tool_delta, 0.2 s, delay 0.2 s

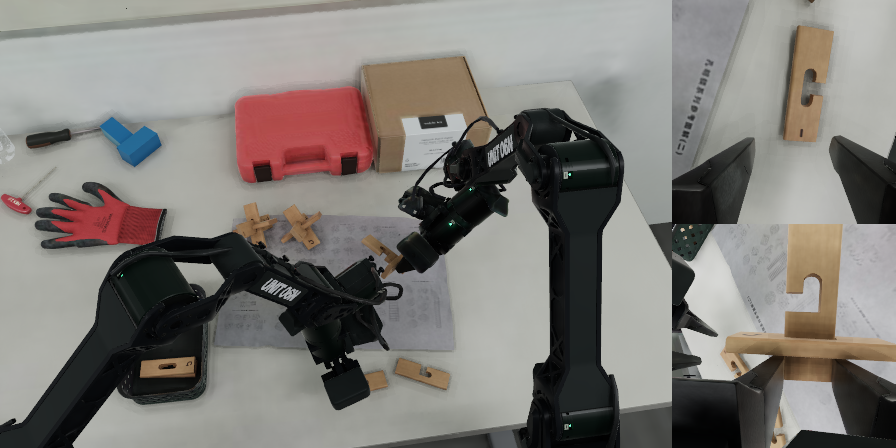R 119 826 483, -57 80 -19, 49 52 70, 28. L 2 885 324, 18 98 -7, 36 -13 -92, 43. Camera 949, 0 83 56, 100 0 0

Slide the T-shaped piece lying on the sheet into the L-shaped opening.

R500500500500500500472 L500509513507496509501
